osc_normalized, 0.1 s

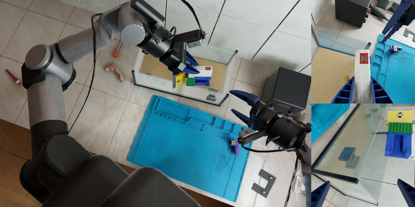R 498 -39 170, 8 88 -47, 14 46 88, 99. L 478 131 246, 30 -70 -65, -77 -58 27, 22. Camera 127 12 1055, 21 17 -96, 64 -77 0

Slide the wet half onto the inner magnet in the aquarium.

[0.000, 0.000, 0.000, 0.000, 0.000, 0.000, -0.93, 0.026, -0.003, -0.015, 0.066, -0.065, -0.063, 1.00]
